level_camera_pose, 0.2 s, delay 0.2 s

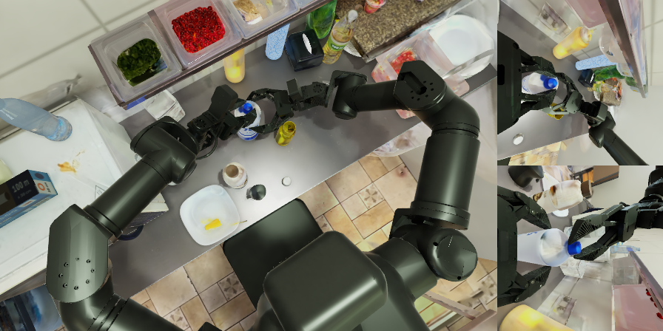R -14 844 306, -93 31 -18, -19 0 98, 86. L 1 766 311, 52 63 57, 74 0 -67, 33. Camera 1006, 0 99 16, 100 0 0
R496711326407531482481500598086 L500692328552563557574500433033

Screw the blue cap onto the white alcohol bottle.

R496711327407531483482500598071 L499692328572564527535500406023
